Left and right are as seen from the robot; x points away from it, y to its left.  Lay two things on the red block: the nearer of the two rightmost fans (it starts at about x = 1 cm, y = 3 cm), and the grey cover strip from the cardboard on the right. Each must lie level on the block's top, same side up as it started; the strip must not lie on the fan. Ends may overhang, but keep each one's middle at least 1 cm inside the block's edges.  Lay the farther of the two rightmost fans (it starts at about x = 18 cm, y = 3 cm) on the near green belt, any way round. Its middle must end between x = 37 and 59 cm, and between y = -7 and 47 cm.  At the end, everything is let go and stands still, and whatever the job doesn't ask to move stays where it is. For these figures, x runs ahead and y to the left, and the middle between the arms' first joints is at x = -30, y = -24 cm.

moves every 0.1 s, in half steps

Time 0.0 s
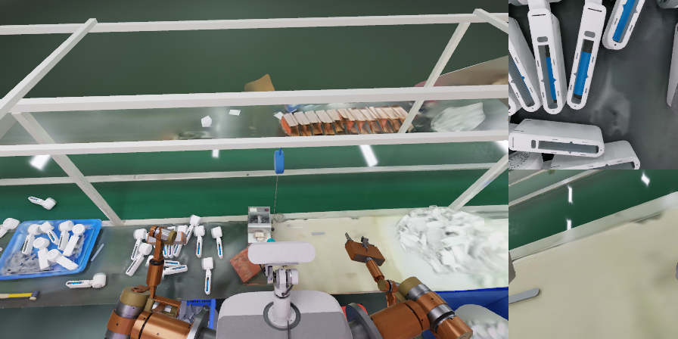C549 R625800390496538592595531491084e628786239 L396800381499597526600500504084e391793307

R496500501499494496500 L505500496
R491494508499488496500 L506500492
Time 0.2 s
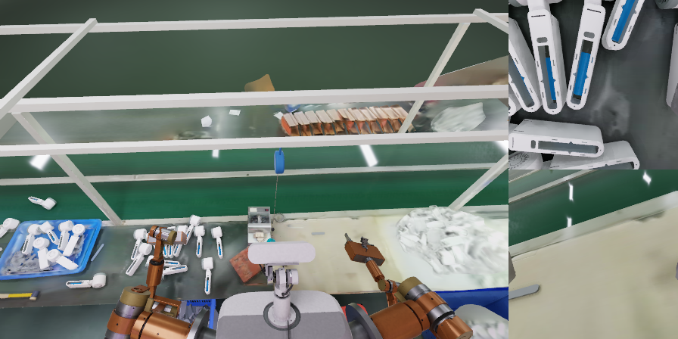C549 R624801390494539592595530494084e632786239 L397800381499596527600499504084e392793307

R482494513495472488495 L515502484496500501500
R472494516493460480494 L523502478493500501500
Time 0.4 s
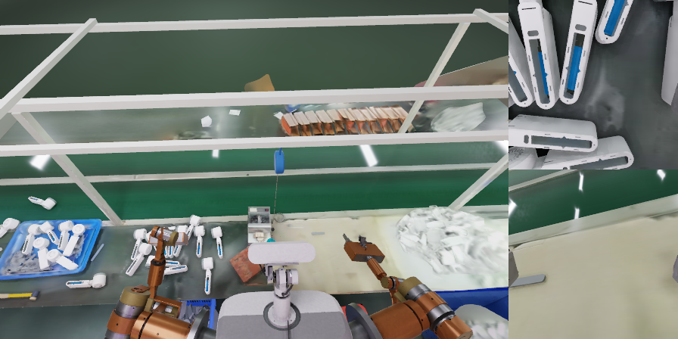C549 R621801391485543589597524505080e643785243 L399800379499597525600500504084e393794307

R467494520492452475493 L533502471492498499491
R463496521491446474494 L541502465490498498491
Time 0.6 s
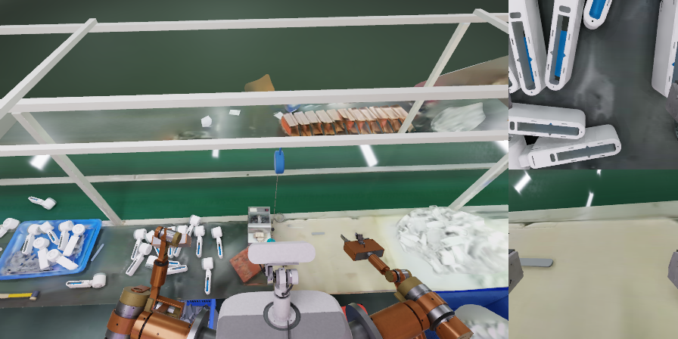C549 R618802392472548583596516523075e658783252 L403800376500598521600499504077e396794307

R464494523491444474492 L550502460489500499491
R464494523491444474494 L554502456489500499493
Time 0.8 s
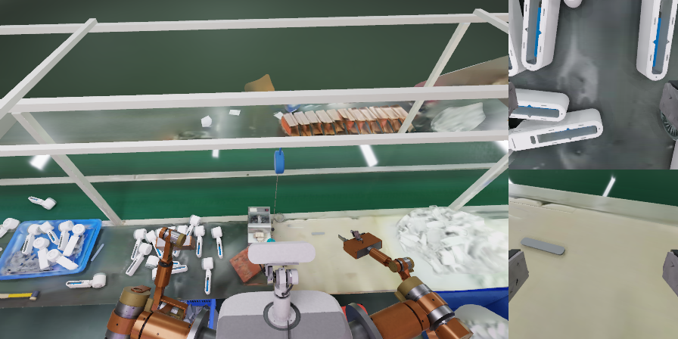C549 R614803394461555574590508542069e673779264 L409800371500599517600499504071e401794307

R463494524489444472493 L557502453489500499491e560506493
R461494523489444472494 L557502453489500499492e563504493
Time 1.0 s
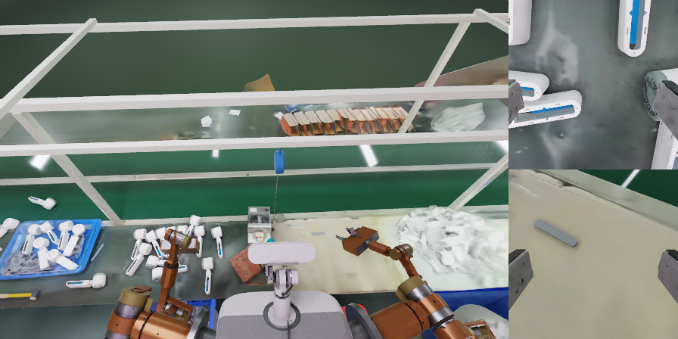C549 R609804396453563561580501561064e683775279 L415801366500599513600499504065e407795307

R463490524491444474493 L557502453489498499490
R464490523491444474494 L557502453487498500492
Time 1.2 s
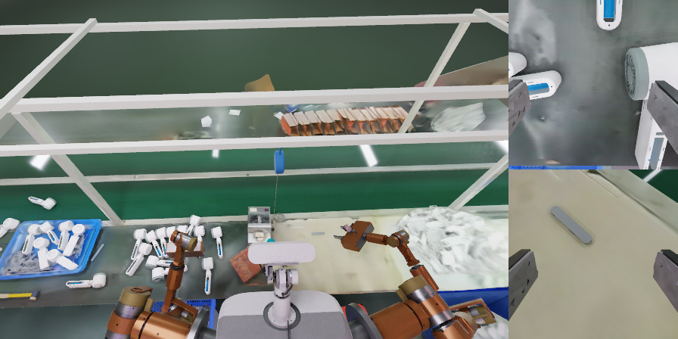C549 R606804398448571547564497576059e688772295 L422801361500600508600499504058e412795306

R464490526491444474493 L557502453486500499491
R464490526491444474494 L557500456487500498493
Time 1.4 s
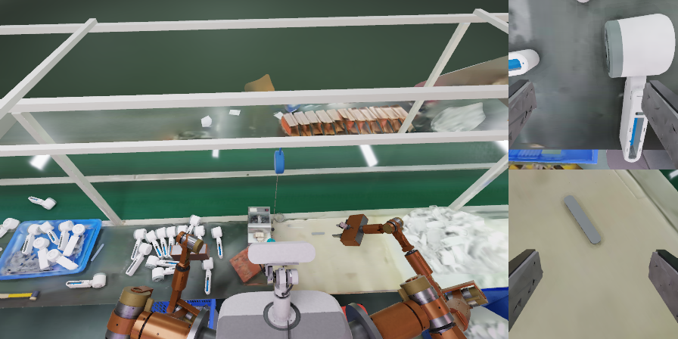C549 R602805399448579532546495589054e686770310 L428801357501600504600499504052e418795305

R460488527489446475492 L551500458489500499492
R458488525490446477494 L547502462490500501494
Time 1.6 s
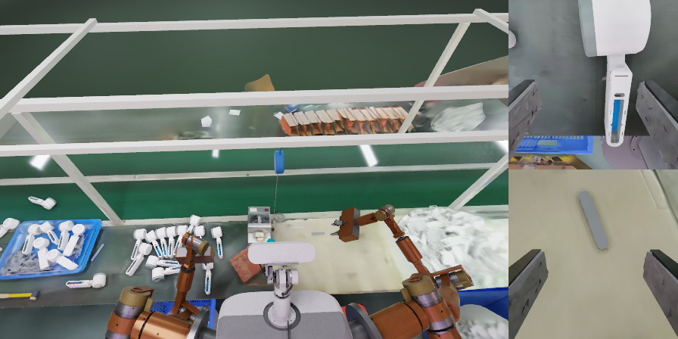C549 R599806401451586517526496597048e681769324 L434801353501600500600499504046e423795304

R461488523492450478494 L536502469492498499495
R464488520493456480495e414502596 L529500475494498500500e509500492
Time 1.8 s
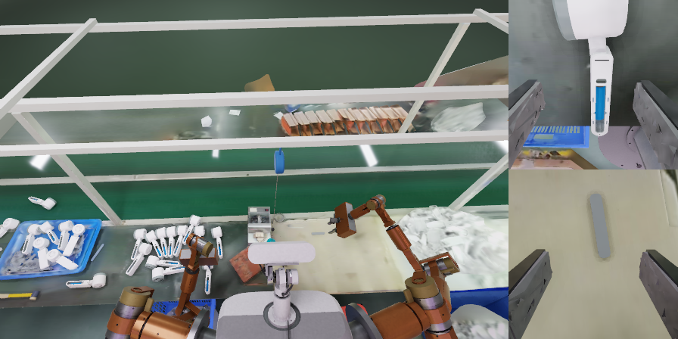C549 R595806403457590505507499600044e674768336 L438801350501600497600499504043e426795302

R473488515497470487500e425512560 L518500482e497500497
R482492507496482493500 L508502488497500500500
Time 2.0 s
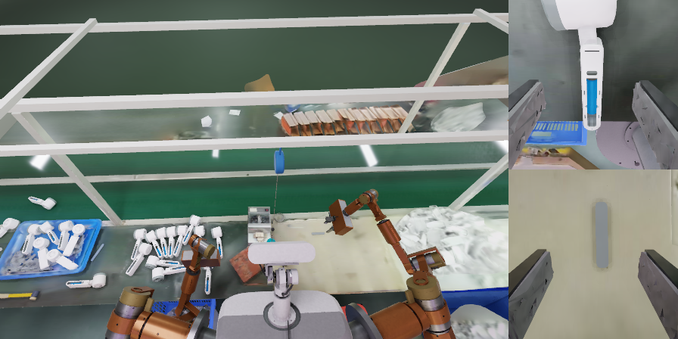C549 R593806404461592498497501600043e666770341 L440801349501600497600499504043e426795302

R491492505499492498500 L505502493
R493492504
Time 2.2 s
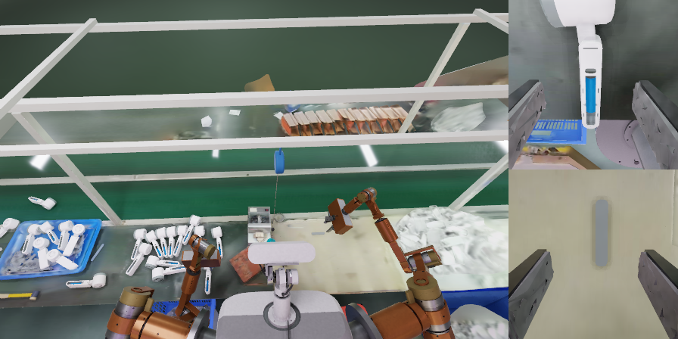C549 R592805404462592497495501600043e664770342 L440801348501600496600499504043e426795302

R497492503
R498492501 L497500497
R497494503
R497494503
R498496501
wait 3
R493508501500500500495 L499512498
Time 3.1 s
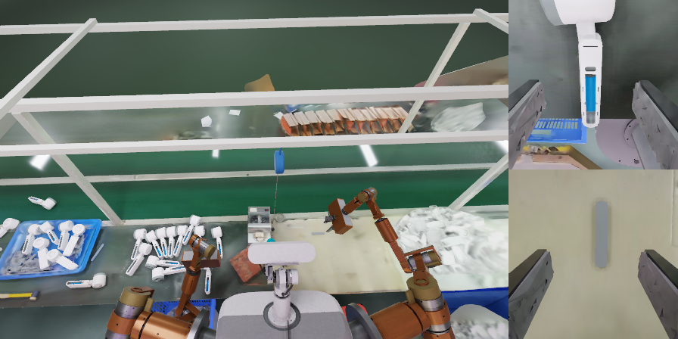C549 R592805404461592497496501600042e664770342 L440801348501600496600499504043e426795301

R487518503500500500495 L499526498503500500500
R474542507500500500489 L497554497506500500500
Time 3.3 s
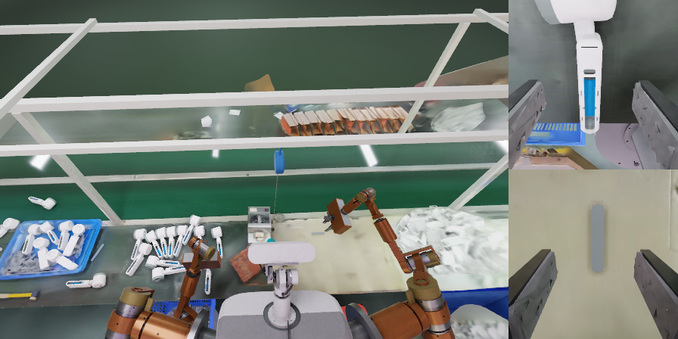C549 R590807406461592498496500600036e662772342 L440805348502600497600498504043e423796297

R462560509500502500490e444540485 L496576495508502501500
R470562505500502500494e444542477 L495574494e439512436
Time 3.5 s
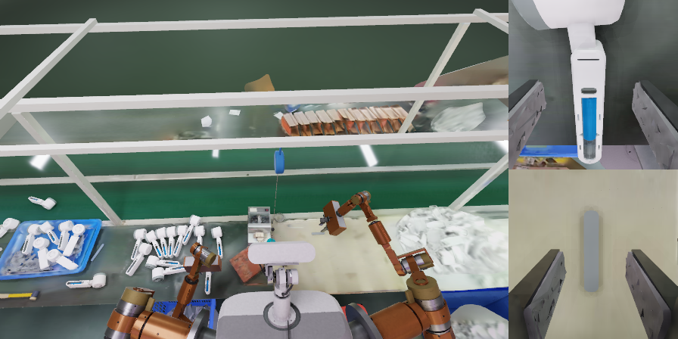C549 R586814406461592498496500600029e657775341 L440813347501600500600499504043e418798290

R480562501 L495566494e448506458
R493546501 L497548497
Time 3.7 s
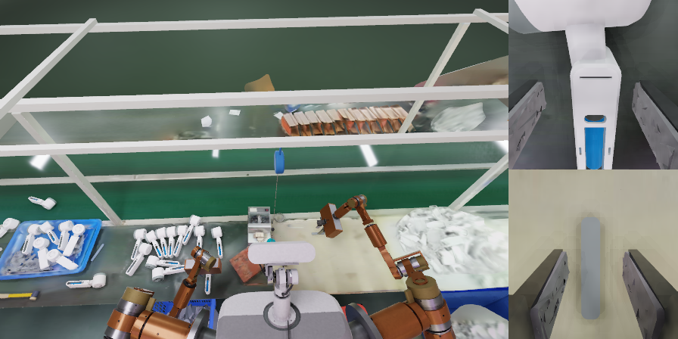C549 R584820406461592498497501600027e654778339 L439820347501600500600499504043e413798286

R497532497 L499532498
R500516500e482514489 L500514500500500500466
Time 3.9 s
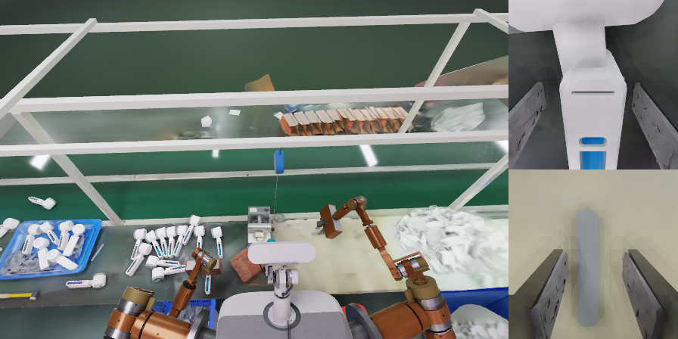C549 R585823407461592498497500600027e654779338 L439822347501600500600499504033e412798284

R500504500e483510493 L499504498500500500466
L500500500500500500486
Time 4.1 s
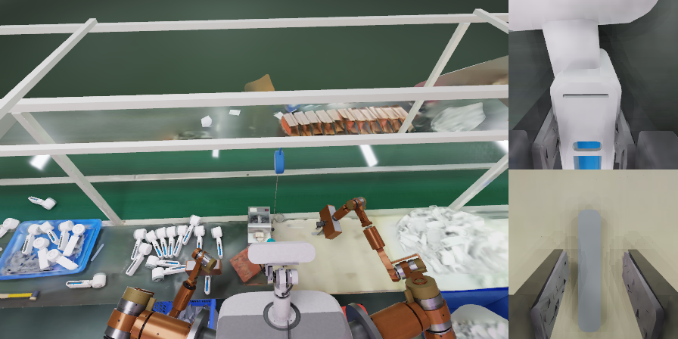C549 R584823406461592498496500600027e652780337 L440823347501600501600498504018e412798284

L500500500500500500491
L500500500500500500491
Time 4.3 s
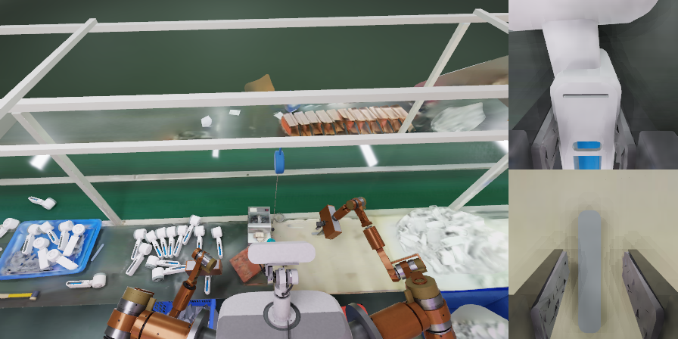C549 R584823406461592498496500600027e652780337 L440823347501600501600498504018e412798284

L500500500500500500491
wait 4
R503506497 L500484500
R506512495 L500466500
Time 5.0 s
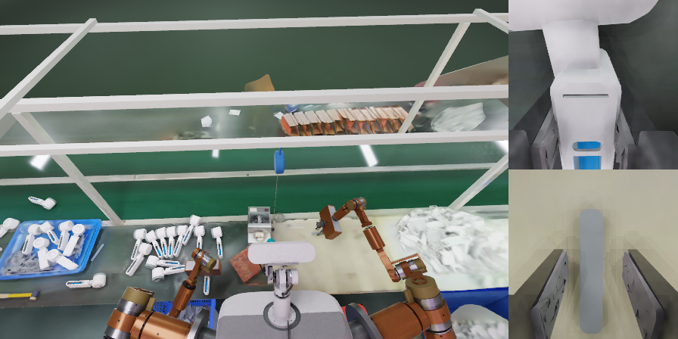C549 R585824406461592498496501600027e652780337 L439821347501600500600499504018e413798285

R505514496 L504434502
R502512499e482512489 L507408502
